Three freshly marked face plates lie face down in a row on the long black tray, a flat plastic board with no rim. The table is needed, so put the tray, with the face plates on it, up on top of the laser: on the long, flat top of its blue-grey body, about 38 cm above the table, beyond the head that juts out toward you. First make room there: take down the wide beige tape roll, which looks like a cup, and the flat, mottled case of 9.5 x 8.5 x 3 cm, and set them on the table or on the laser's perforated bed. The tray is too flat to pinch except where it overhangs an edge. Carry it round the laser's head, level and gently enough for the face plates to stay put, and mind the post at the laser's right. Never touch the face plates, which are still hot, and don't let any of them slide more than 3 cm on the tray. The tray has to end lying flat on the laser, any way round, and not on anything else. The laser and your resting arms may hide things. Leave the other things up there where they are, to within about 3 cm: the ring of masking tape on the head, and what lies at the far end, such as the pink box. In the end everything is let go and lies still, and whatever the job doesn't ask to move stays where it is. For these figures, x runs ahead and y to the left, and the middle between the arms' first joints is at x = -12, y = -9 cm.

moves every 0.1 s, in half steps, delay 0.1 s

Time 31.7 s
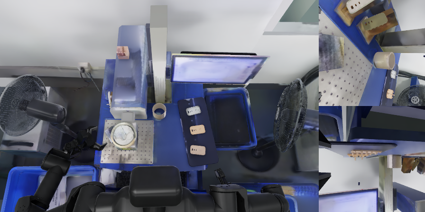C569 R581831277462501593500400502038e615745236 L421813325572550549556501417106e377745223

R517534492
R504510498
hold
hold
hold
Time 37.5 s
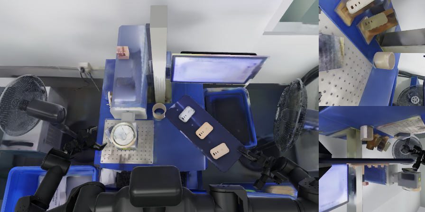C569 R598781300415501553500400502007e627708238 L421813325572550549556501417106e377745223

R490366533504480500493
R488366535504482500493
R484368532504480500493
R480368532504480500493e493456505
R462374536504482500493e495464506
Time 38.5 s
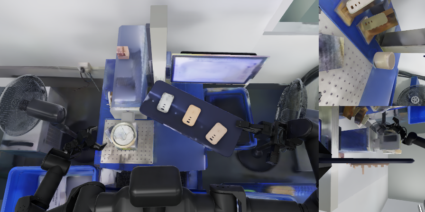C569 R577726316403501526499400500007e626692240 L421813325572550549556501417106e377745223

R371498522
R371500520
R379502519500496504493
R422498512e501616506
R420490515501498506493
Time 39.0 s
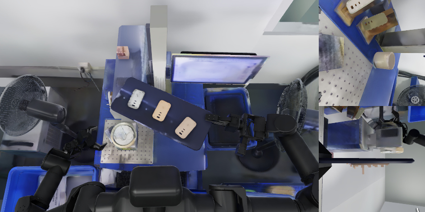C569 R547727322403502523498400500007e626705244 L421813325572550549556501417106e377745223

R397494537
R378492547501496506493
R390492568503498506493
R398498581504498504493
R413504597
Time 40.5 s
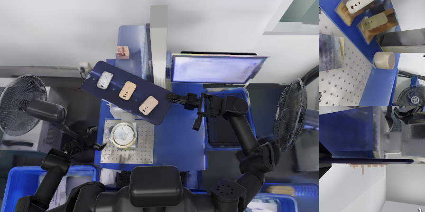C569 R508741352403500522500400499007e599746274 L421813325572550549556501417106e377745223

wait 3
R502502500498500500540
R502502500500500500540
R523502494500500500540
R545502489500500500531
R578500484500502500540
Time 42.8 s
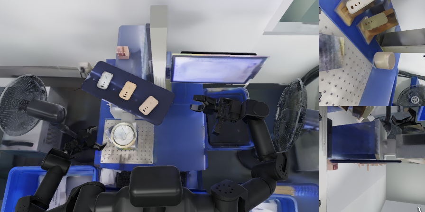C569 R530742347403500522500400500106e609740267 L421813325572550549556501417106e377745223

hold
hold
hold
hold
hold
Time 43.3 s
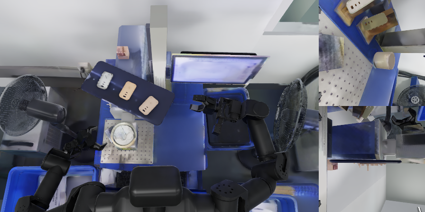C569 R530742347403500522500400500106e609740267 L421813325572550549556501417106e377745223

done
